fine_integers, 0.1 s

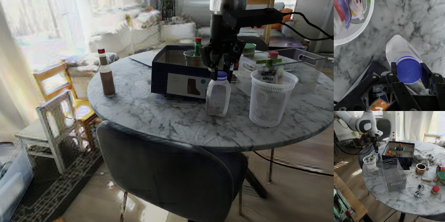R 545 27 131, 0 0 -100, 42 91 0, 39. Camera 284 565 358, 57 -65 -51, -76 -64 -3
54508,2727,13096,6738,30660,21,3945

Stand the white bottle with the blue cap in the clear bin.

54304,2674,17983,6764,30732,0,40
